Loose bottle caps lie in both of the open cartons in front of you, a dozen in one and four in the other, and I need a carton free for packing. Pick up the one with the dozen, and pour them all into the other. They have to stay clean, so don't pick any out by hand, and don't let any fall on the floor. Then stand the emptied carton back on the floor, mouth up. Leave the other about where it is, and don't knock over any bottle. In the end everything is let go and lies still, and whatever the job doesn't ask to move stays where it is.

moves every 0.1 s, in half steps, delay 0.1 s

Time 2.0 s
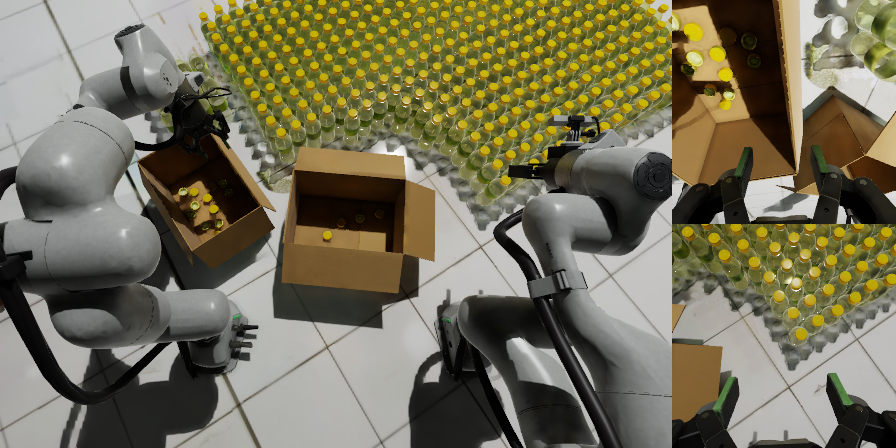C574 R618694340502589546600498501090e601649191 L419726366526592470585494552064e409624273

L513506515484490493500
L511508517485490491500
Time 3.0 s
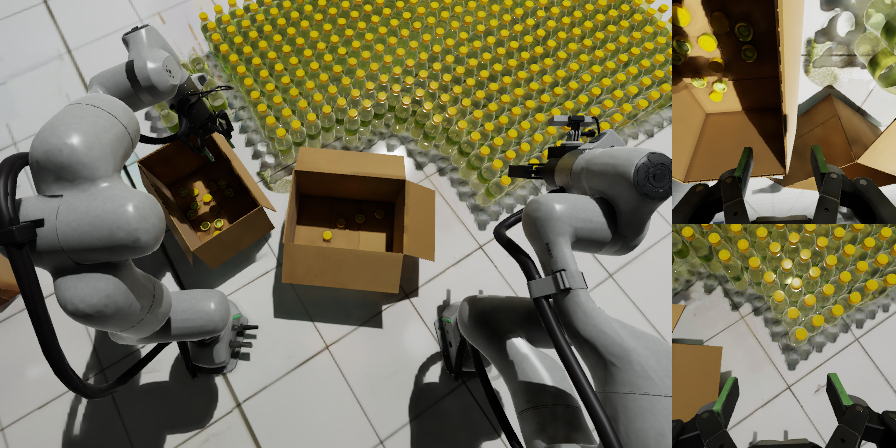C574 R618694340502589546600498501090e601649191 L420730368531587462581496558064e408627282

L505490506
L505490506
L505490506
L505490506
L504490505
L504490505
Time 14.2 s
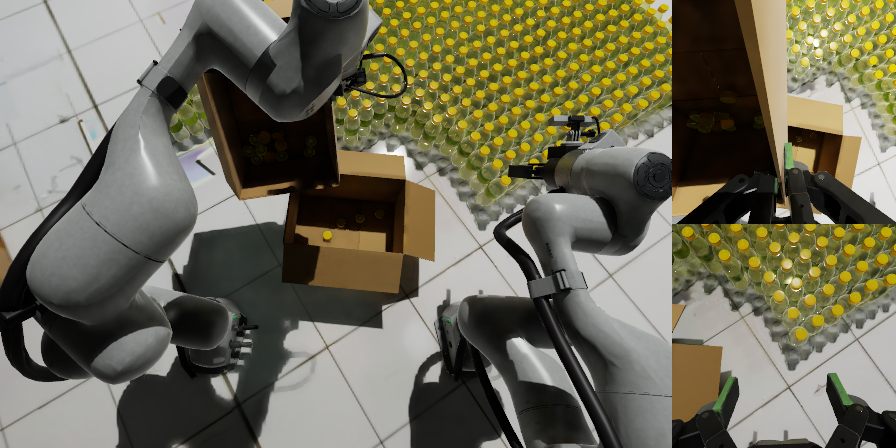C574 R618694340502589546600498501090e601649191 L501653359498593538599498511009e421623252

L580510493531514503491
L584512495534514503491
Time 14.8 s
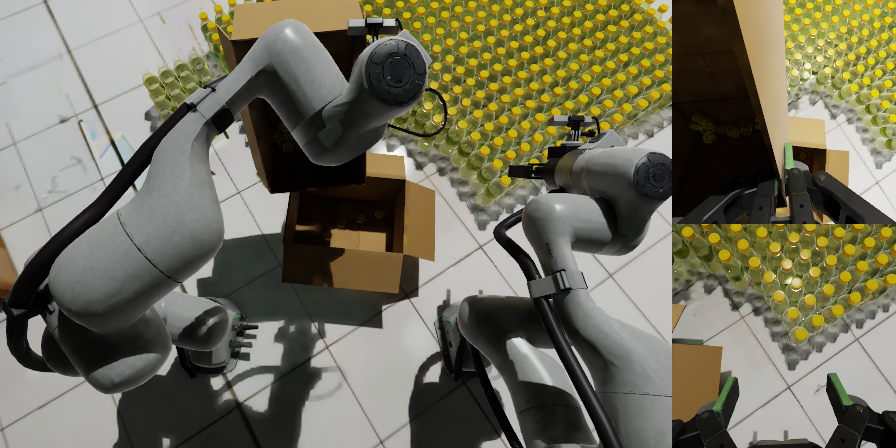C574 R618694340502589546600498501090e601649191 L518654357499584555600499504009e423623251

L581512485537516501491
L588516472543518501491
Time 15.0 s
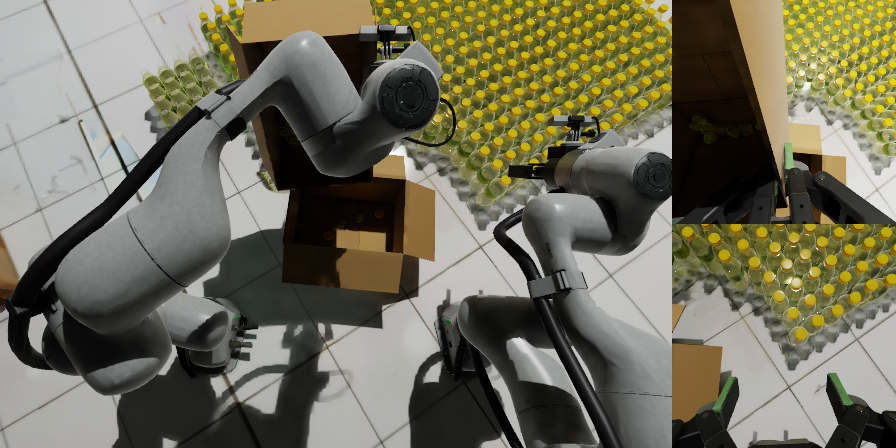C574 R618694340502589546600498501090e601649191 L523654356500579562600499502009e424623251

L590518462548520502491
L565516469537516501491
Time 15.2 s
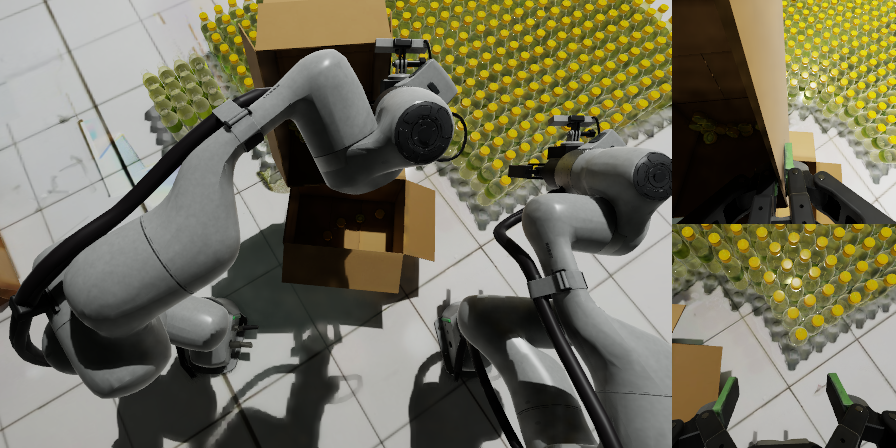C574 R618694340502589546600498501090e601649191 L530655354501572570600499499009e424623250

L552522457540516501491
L542524450547516500491
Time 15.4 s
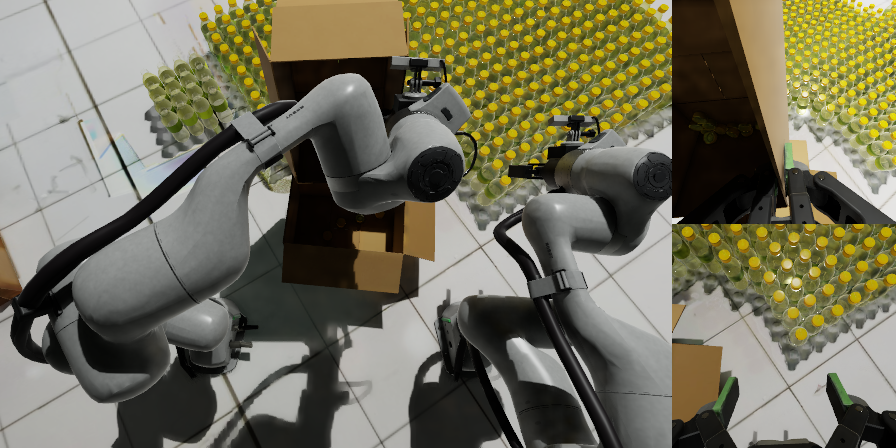C574 R618694340502589546600498501090e601649191 L534656352503566575600498497009e425623249

L528530433555514501491
L512536415559512503491
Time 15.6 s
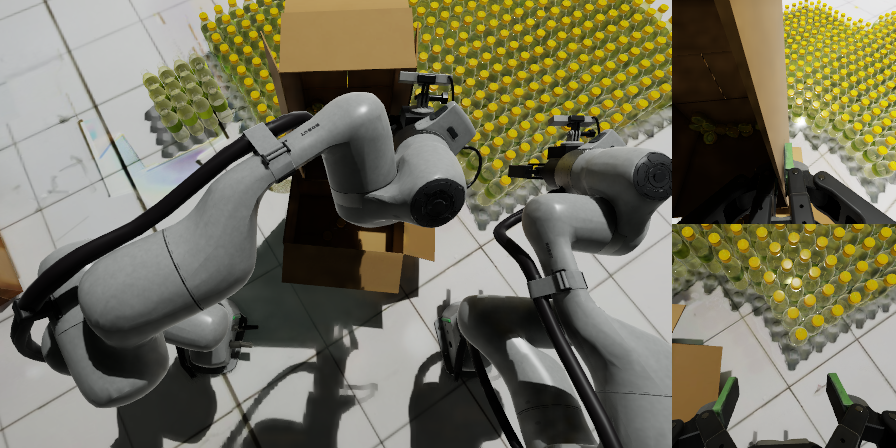C574 R618694340502589546600498501090e601649191 L539657349506557582600498494009e425623247

L493542407562508503491
L480544407562506503491
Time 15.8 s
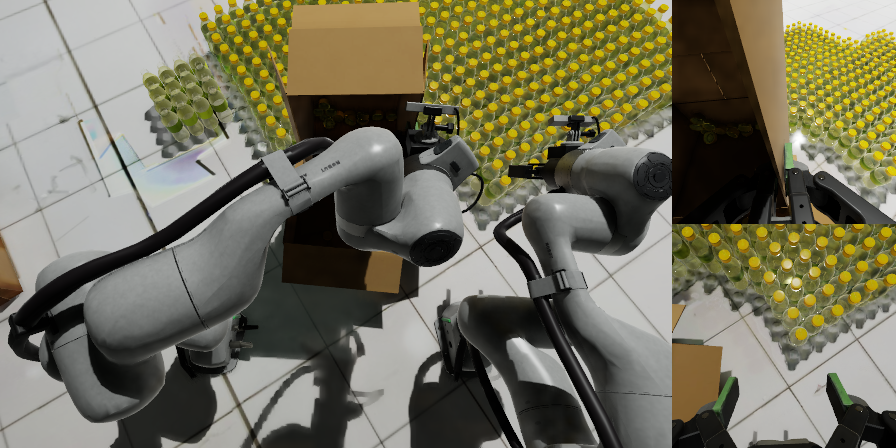C574 R618694340502589546600498501090e601649191 L541660342507546589600497493009e424624241

L473544414563506505491
L469546419563504505491
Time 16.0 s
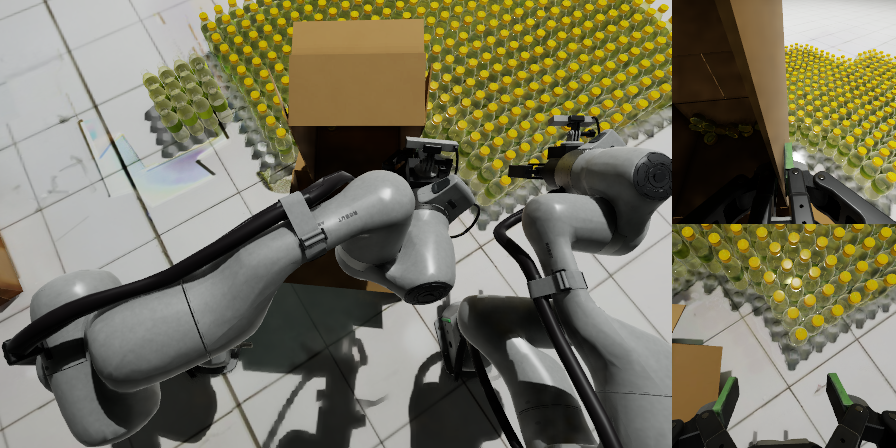C574 R618694340502589546600498501090e601649191 L541663335508533594600497492009e424625234

L470544423563504505491
L470542426565502506491
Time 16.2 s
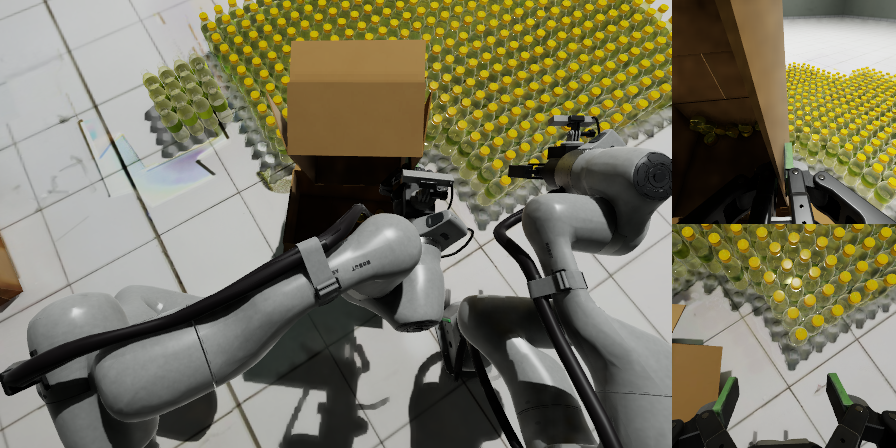C574 R618694340502589546600498501090e601649191 L541666328510519598600497491009e424628227

L467538431563498507491
L469532440560498507491
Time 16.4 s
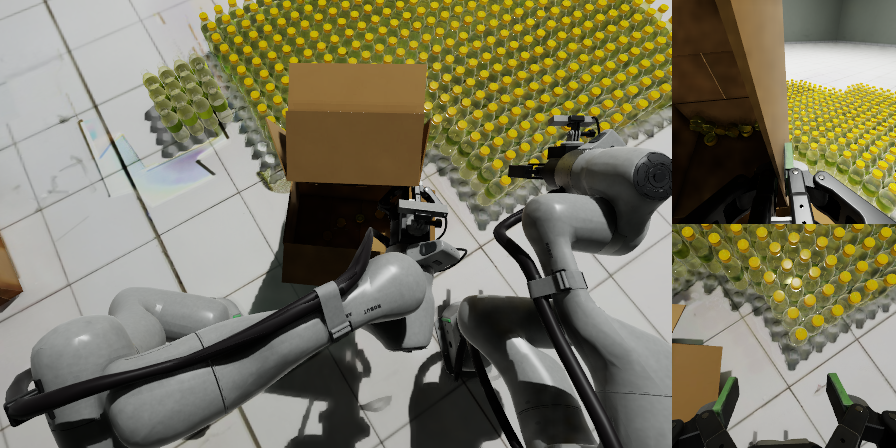C574 R618694340502589546600498501090e601649191 L540669322510506599599497490009e426631220

L470524460548498507491
L471520472540498508491
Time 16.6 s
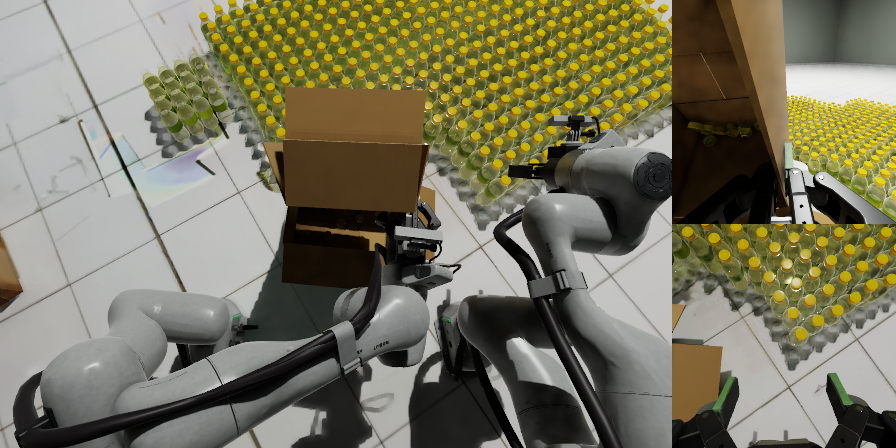C574 R618694340502589546600498501090e601649191 L540672317510494599599498489009e427634214

L473518480536496509491
L476520483533496509491
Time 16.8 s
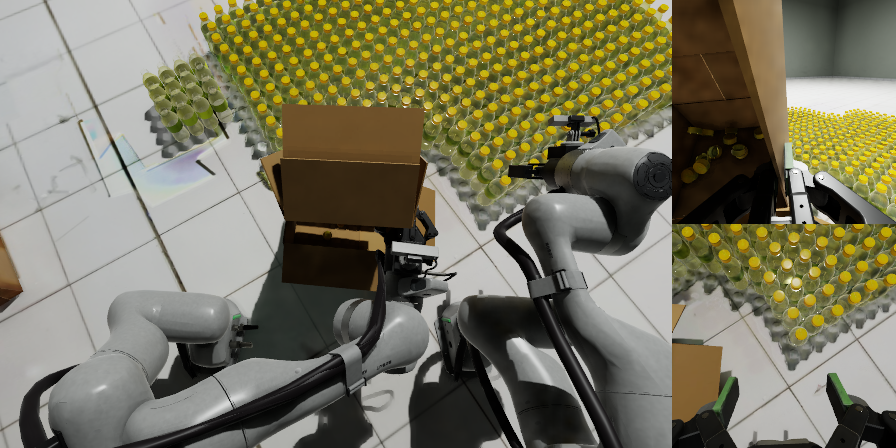C574 R618694340502589546600498501090e601649191 L539672315510487599599498490009e429637210

L480518491528496508491
L479518494523496509491
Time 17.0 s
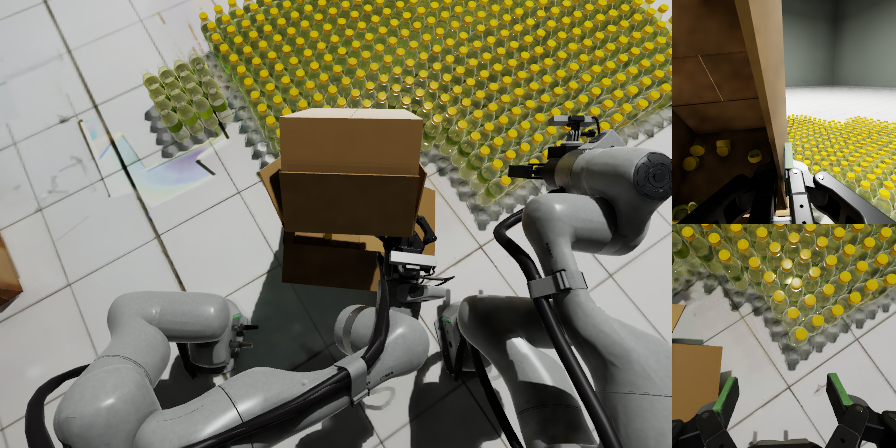C574 R618694340502589546600498501090e601649191 L539673313510482598599498490009e430639207

L479518497523496509491
L479520497520496509491
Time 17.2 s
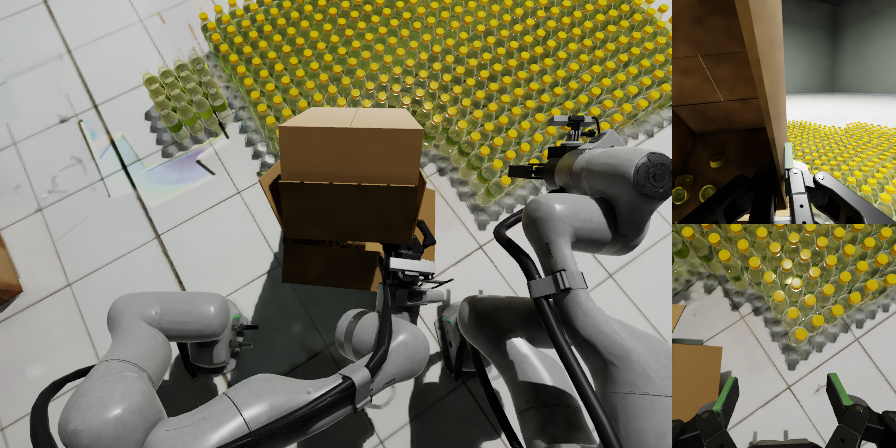C574 R618694340502589546600498501090e601649191 L539674312510478597599498490009e431641205

L479522499520496509491
L479522499520496509491
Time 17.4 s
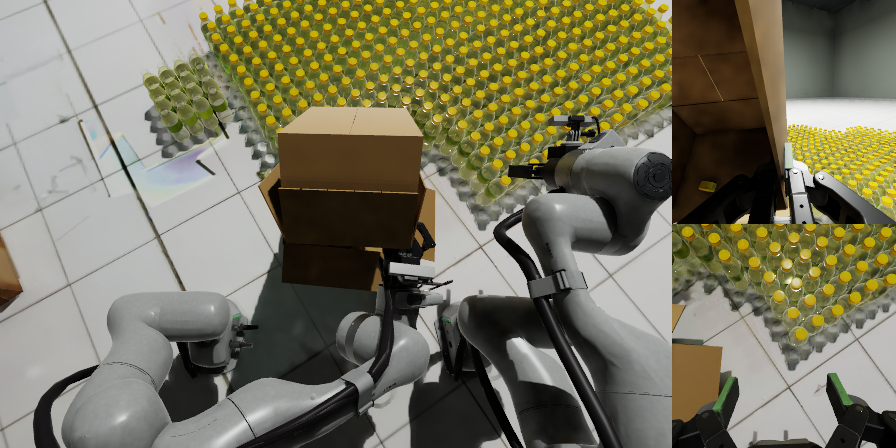C574 R618694340502589546600498501090e601649191 L539674310509475596599499490009e432643203

L479522499519496510491
L478520505515496509491
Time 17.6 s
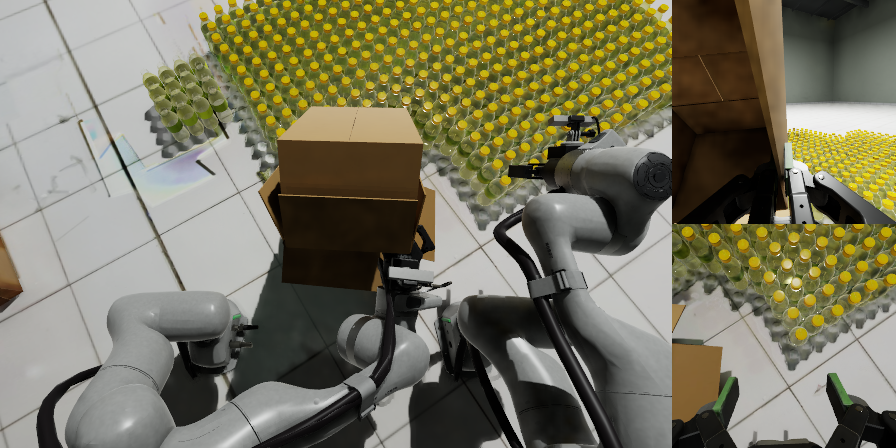C574 R618694340502589546600498501090e601649191 L539675309509472595599499490009e433645201

L478516508512496508491
L479514512509496508491
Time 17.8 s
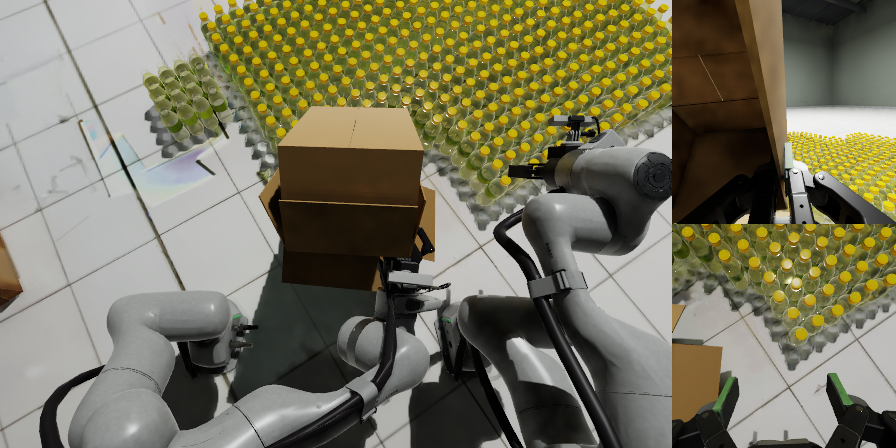C574 R618694340502589546600498501090e601649191 L539675309510470595599499490009e434646200

L477514513508496509491
L479516515506496511491
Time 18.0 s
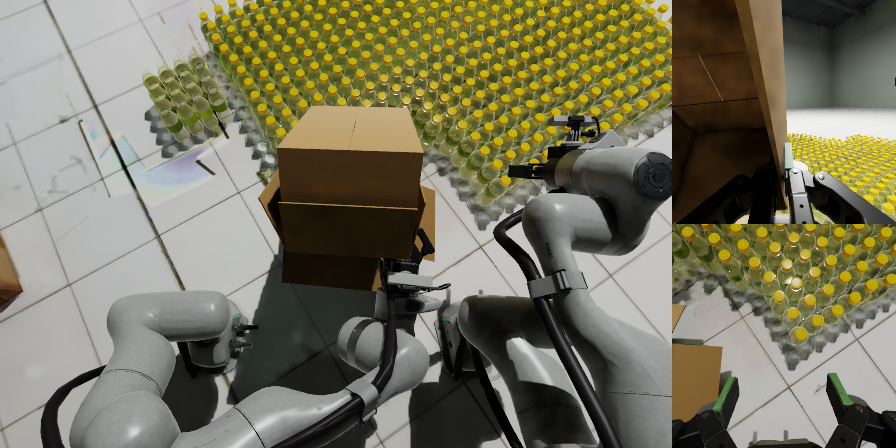C574 R618694340502589546600498501090e601649191 L539675309510469595599499490009e434646200

L479516515506496511491
L479516515506496511491
